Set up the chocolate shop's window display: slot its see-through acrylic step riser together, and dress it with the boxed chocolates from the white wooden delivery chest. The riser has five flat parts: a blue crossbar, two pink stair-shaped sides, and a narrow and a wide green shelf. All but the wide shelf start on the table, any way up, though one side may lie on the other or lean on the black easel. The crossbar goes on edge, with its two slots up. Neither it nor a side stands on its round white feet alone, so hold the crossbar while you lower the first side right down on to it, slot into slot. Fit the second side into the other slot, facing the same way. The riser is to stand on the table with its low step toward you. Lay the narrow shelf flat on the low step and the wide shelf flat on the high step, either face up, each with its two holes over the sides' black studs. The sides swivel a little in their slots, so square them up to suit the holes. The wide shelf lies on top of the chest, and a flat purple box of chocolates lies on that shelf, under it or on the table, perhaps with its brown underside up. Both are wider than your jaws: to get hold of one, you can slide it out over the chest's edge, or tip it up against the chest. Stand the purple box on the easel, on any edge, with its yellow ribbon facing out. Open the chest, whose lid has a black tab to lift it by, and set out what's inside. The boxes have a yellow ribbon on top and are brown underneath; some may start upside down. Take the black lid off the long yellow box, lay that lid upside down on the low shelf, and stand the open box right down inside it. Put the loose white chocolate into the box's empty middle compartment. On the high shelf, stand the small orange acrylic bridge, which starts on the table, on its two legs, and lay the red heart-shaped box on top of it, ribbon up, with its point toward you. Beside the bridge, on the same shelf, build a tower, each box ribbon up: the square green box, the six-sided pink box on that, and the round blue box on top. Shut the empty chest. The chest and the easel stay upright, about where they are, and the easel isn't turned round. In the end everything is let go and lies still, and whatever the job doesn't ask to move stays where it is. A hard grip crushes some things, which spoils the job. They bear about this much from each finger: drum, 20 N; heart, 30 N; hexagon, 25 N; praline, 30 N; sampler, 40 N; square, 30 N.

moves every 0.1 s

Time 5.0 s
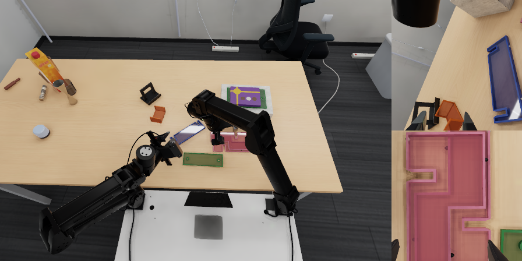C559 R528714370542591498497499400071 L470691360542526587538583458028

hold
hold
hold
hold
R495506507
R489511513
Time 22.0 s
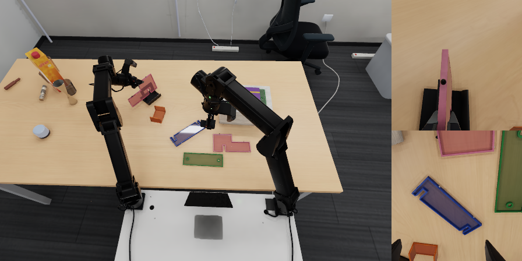C559 R508685374487599509486507401067 L428700444565560547571472436006

L504502501497500499494
L503502497497500499494
L502501496497500499494
L501500496497500499494
L501500496
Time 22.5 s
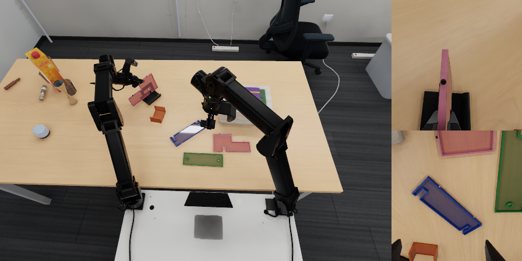C559 R508685374487599509486507401067 L429700444565560546571472436006

L502501496
L501500497
L501500498
hold
hold
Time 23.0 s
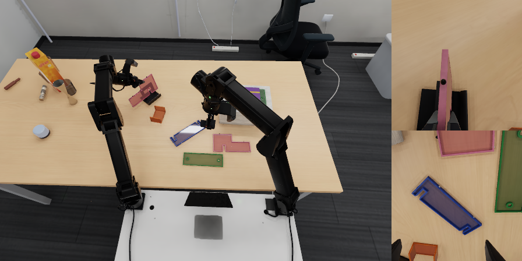C559 R508685374487599509486507401067 L429701444566561545571470436006

hold
L502501501
L503504502
L503504503
L504504504
L503505505502500500494
L503506504
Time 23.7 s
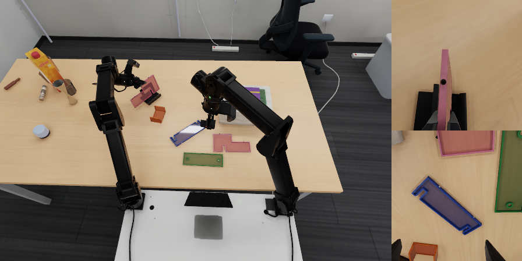C559 R508685374487599509486507401067 L431703444566561544571469436006

L503505504
L503503505
L502502505
L500503503
L499507502
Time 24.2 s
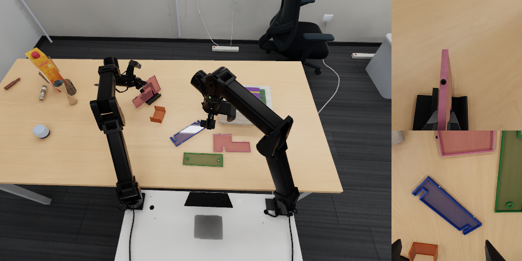C559 R508685374487599509486507401067 L432705445566560545571470436006

L499507502
L499506502
L499507502
L499506502
L500500500500500500494
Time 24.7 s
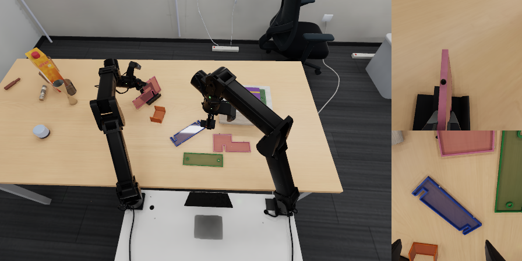C559 R508685374487599509486507401067 L432706445567559545571469436006

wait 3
R508500498502495498500 L500501500500500500517
R515499497504490496500 L500501500500500500517
R522496497507484494500 L500501500500500500512
R526494498509482494500 L499500500
R527495498509481493500 L493494494
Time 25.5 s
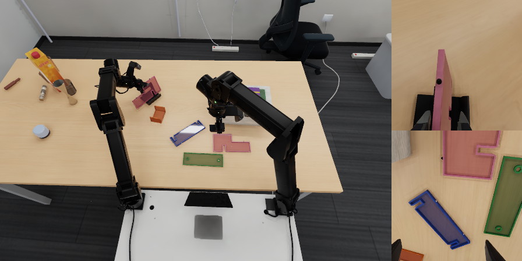C559 R517686371494599512506513401067 L432706445567559545571469436021

R527495499509480493500 L486488488
R526495499509480493500 L488486480499501503505
R527495499509480493500 L492486476498502505505
R526496499509480493500 L506495475496503508509
R527496499509480492500 L516503474495503510507
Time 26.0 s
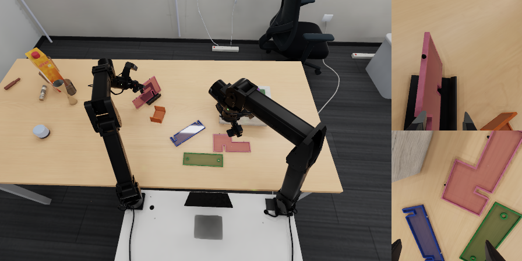C559 R529685368500598522537521409067 L430701435565564541570471435029

R527496499510480492500 L520507475495503512510
R527495499510480492500 L519506477496504512507
R526495499509480492500 L516505479496503512510
R526496499509480492500 L516506477496503512507
R526496499509480492500 L518507476496503512510
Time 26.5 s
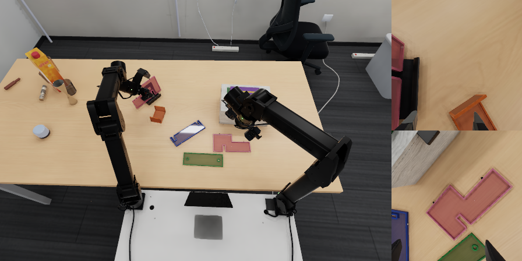C559 R542684365502594533565524428067 L441703423556576532570477432045

R526495499509480492500 L518506477496503512507
R526495499509480492500 L517506478496503512510
R526496499509480492500 L516506478495502512507
R526496499510479492500 L516507477495502512510
R525496500510479491500 L517507475495502512507
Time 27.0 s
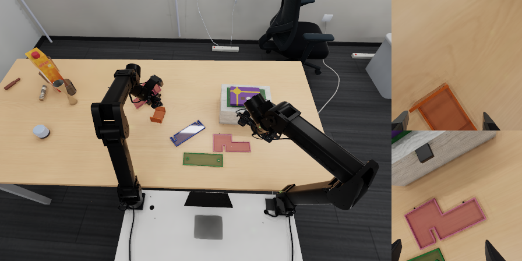C559 R555684362501589545586522454067 L451705412545586524568485428060

R524495500509479491500 L517507475494502512511
R524496499508479492500 L516506476494502512508
R523496498508479492500 L516507475494502512510
R522496498509479492500 L516507475495502512507
R522496498509479492500 L516506475495502512508
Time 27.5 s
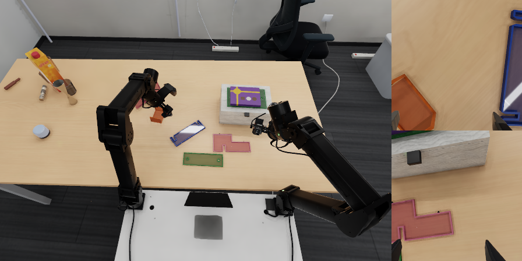C559 R568683359497584554598513484067 L461707400531594515565490425075

R522495498509478492500 L515506475495502512505
R522495498509478492500 L515506475494501512500
R521495499509477492500 L515506475494501512500
R518496499508479493500 L515506475495502512500
R513496500507481494500 L514506476495502512500
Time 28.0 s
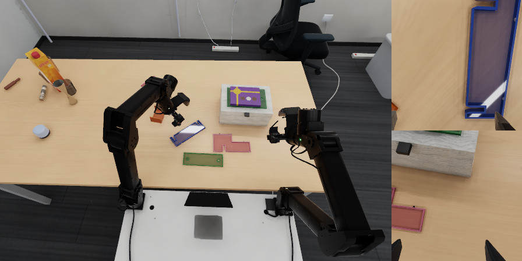C559 R580683357490579561599502513067 L471708388517598507561495421078

R505496501505487497500 L507504484497500509500
R499496502503492499500 L504504487497500508500
R497497502502496500500 L504504488497500509500
R498497502 L505504487497501508500
R498497502 L504504489498500507500
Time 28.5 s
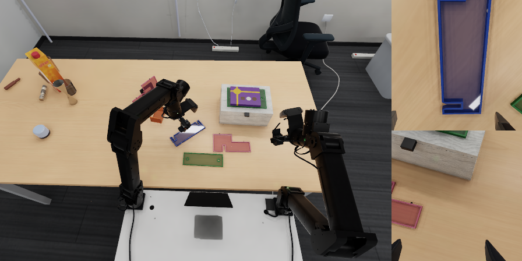C559 R581682357487578561598500521067 L476709382509600503559497420078

R498497502 L501504492498499507500
R498497502 L500504493498500506500
R499498502 L500504494498500506500
R500498502 L500503495498500506500
L500503495498500506500
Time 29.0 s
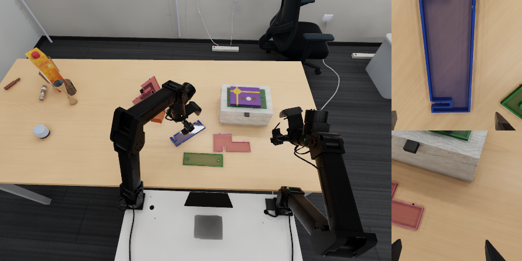C559 R580682357486577562598500522067 L479709378504600500559498419078

L499504495499500505500
L497503497500500504500
L496503499500499504500
L495502501500499504500
L495502501500499503500
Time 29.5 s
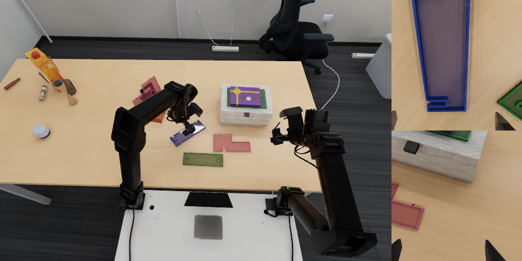C559 R580682357486577562598500522067 L480710377502600500559498419078

L495502500500500503500
L495502500500500503500
L496502500
L498502500
hold
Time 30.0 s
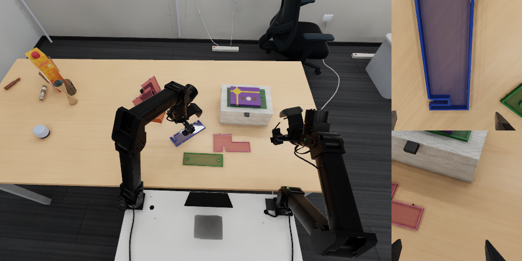C559 R580682357486577562598500522067 L479710377500600500559500419078

hold
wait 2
L501511502
L502522503
L502528504
L502525504
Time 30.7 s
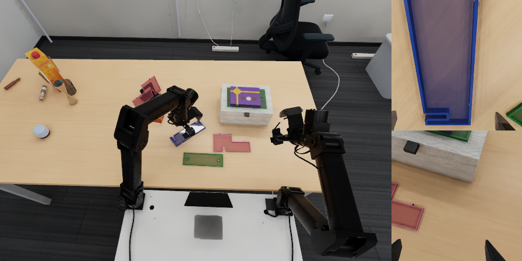C559 R580682357486577562598500522067 L479718378499600499559499419078

L502520504
L502513503
L501511503
L501510502
L500511501
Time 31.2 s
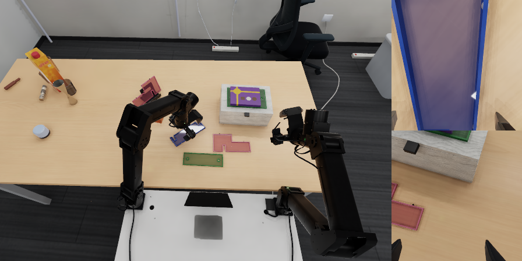C559 R580682357486577562598500522067 L479724378499600499559500419078

L500509501
L500509501
L500509501
L500508501
L501505501
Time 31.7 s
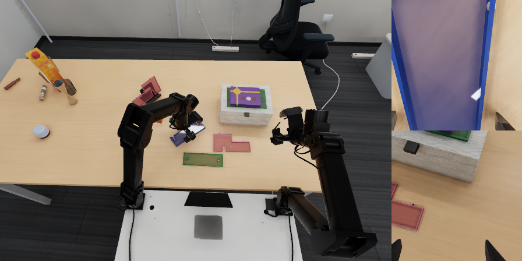C559 R580682357486577562598500522067 L479727378499600499559500419078

L501503501
L500503500
L500503500
L501503501
L501503501
L500503500
L500503501
L501503501500499500460
L501503501500499500460
L500503500499500500460
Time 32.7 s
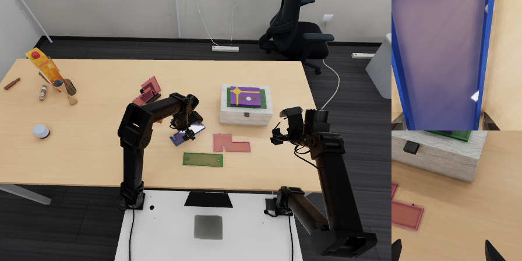C559 R580682357486577562598500522067 L480727379500600500559500419058

L499503499499500500460
L499502499499500500460
L500502499500500500460
L500503499
L499503500
R499500500 L499500500
L500498500
R492501501497497502500 L500487499501501500490
R485502502495494503500 L501476498502503500490
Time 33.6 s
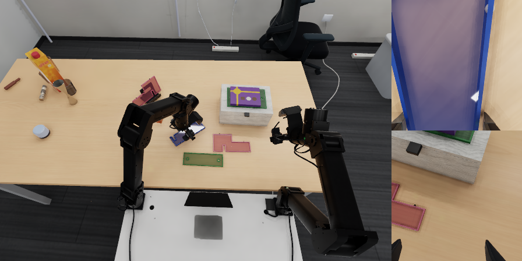C559 R579681358484578561597501524067 L479726378499600499559500419058

R475505502491491505492 L504472497507508500490
R469506502488489506492 L509473498512512498490
R467506503487487506490 L511480497514515498490
R467506502486487506494 L511484498515516498490
R467506501486487506492 L511484500516516498490
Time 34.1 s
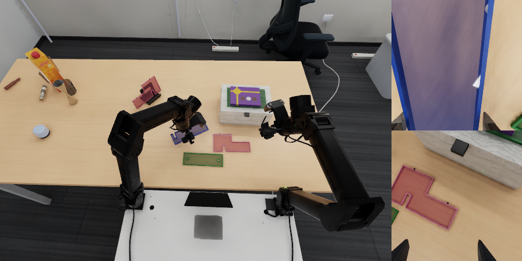C559 R565683362467585542590515541053 L482718375502599515541513410058

R466506500487487506495 L512483501517516497490
R466506499487487506493 L512483501517516497490
R467505500486487506495 L513482501517516497490
R467505500486487506492 L514482501517516497490
R467505499486486507494 L514482501517516497490
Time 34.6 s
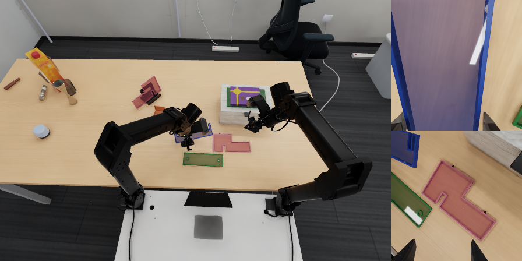C559 R549686365453587516578533553042 L486713373511593535518533407058

R467504498486486507492 L514481501517516497490
R467504498486486506494 L513481502518516496490
R467504497487486506494 L514480502518516496490
R467503497486486506500 L515479502518516496490
R468503497486486507500 L516479502518516496490
